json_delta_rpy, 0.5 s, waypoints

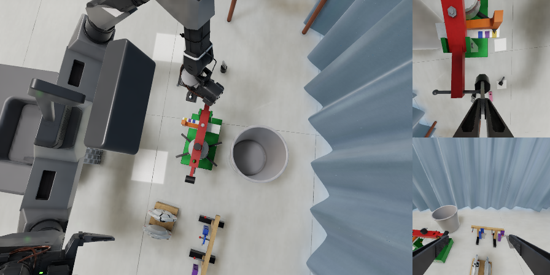R 153 -333 520, 83 1 -55, 2 -100 0, 94. L 289 226 325, 3 27 -96, -100 8 -1, 6. Camera 365 -89 1080, -2 16 -99, 99 15 0

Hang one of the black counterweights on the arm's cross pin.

{"left": {"position": {"x": 14.1, "y": -1.0, "z": -3.8}, "rotation": {"roll": 0.1, "pitch": 0.1, "yaw": 0.1}, "grip": 0.00}}
